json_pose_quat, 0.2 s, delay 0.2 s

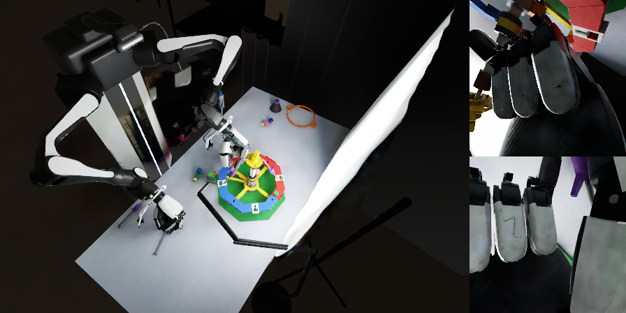R 390 -253 19, 6 -17 -98, -93 -36 0, 34, tips 39 97 68, 40 38 74, 23 74 8, 39 72 -5, 53 72 -17. L 445 78 170, 74 -67 -6, 56 66 -50, 26, tips 30 -99 71, 31 -47 73, 20 -74 9, 32 -73 -5, 47 -73 -20. Camera 792 -290 1024, -36 40 -84, 74 67 0
{"right": {"position": [0.390, -0.253, 0.019], "rotation": [0.053, 0.822, -0.562, 0.074], "gripper": 0.034, "thumb": [0.039, 0.097, 0.068], "index": [0.040, 0.038, 0.074], "middle": [0.023, 0.074, 0.008], "ring": [0.039, 0.072, -0.005], "little": [0.053, 0.072, -0.017]}, "left": {"position": [0.445, 0.078, 0.170], "rotation": [0.556, 0.078, 0.722, -0.403], "gripper": 0.026, "thumb": [0.030, -0.099, 0.071], "index": [0.031, -0.047, 0.073], "middle": [0.020, -0.074, 0.009], "ring": [0.032, -0.073, -0.005], "little": [0.047, -0.073, -0.020]}}

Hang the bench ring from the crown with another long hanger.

{"right": {"position": [0.389, -0.252, 0.011], "rotation": [0.053, 0.823, -0.562, 0.073], "gripper": 0.031, "thumb": [0.039, 0.098, 0.068]}, "left": {"position": [0.444, 0.075, 0.170], "rotation": [0.554, 0.080, 0.722, -0.407], "gripper": 0.032, "thumb": [0.031, -0.098, 0.071]}}
